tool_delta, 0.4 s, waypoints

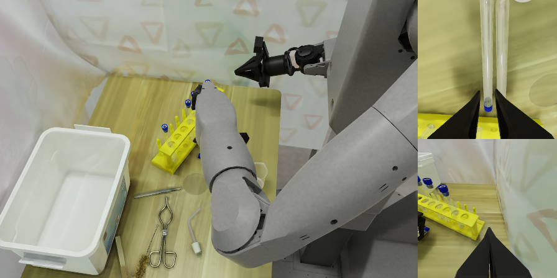R 88 868 940, -92 36 15, 15 -4 99, 0. L 13 982 726, 9 99 -5, -44 0 -90, 25. Camera 1002, 0 79 62, 100 0 0

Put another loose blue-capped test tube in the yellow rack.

R500500500 L502499502500500502501
